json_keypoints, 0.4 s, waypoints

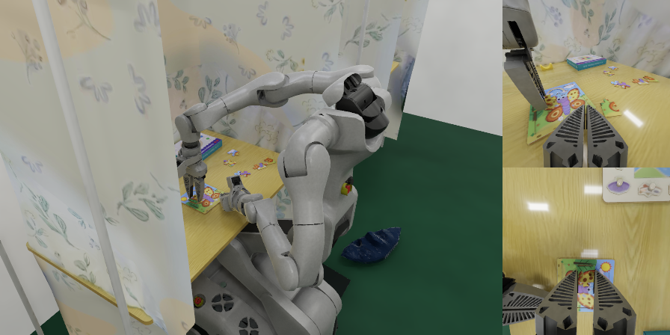R 517 91 34, 1 0 -100, 100 0 1, 38. L 439 9 20, 75 -44 -49, -51 -86 0, 4. Camera -419 1022 1061, 48 -67 -56, -81 -58 0
{"right": {"points": [516.3, 91.1, 153.8, 488.4, 91.2, 33.6, 546.3, 91.1, 34.1]}, "left": {"points": [348.7, 61.7, 79.2, 432.8, -1.4, 20.2, 445.0, 19.3, 20.3]}}

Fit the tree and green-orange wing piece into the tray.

{"right": {"points": [513.8, 91.8, 151.0, 487.1, 91.7, 30.9, 541.9, 91.7, 31.2]}, "left": {"points": [348.5, 61.6, 79.6, 432.5, -1.7, 20.5, 444.9, 19.4, 20.6]}}
